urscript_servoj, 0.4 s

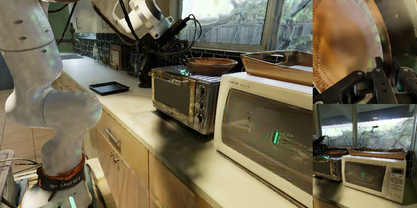R joints 59 -19 -29 -127 -52 132 -18, 560 191 554, 62 -17 -76, -74 20 -65, 16. Camera 20 -596 685, 42 84 -34, 90 -44 0
servoj([1.0258, -0.3347, -0.5037, -2.2133, -0.9009, 2.3072, -0.3177])
rq_move(210)

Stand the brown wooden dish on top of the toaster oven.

servoj([1.0281, -0.3377, -0.5050, -2.2172, -0.8986, 2.3006, -0.3235])
rq_move(134)
